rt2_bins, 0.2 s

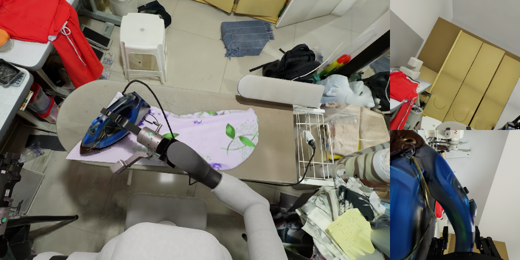R 421 246 124, 43 89 -13, -3 16 99, 40. L 245 483 139, 99 -2 15, -9 -87 49, 26. Camera 150 20 863, 33 -8 -94, 9 -99 12

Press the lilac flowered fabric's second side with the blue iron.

0 128 126 144 127 129 128 255 128 128 128 128 128 128 160
